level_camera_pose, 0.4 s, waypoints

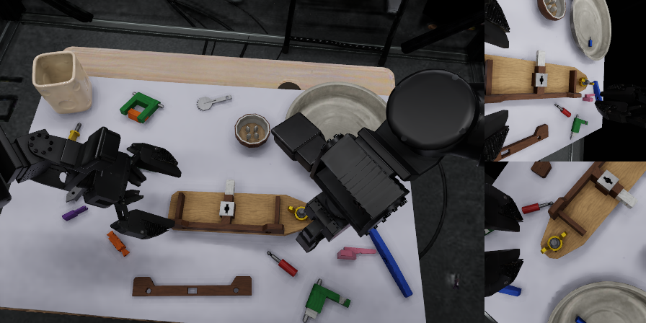R 132 639 158, 0 100 0, 81 0 58, 25. L -108 658 221, 79 62 -5, -5 -2 -100, 82. Camera 759, 0 91 41, 100 0 0
R533660290500600500581500558025 L473665305579562495495498400082

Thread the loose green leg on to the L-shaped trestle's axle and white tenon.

R535662284499600500574501567024 L472663307578562502506495400082
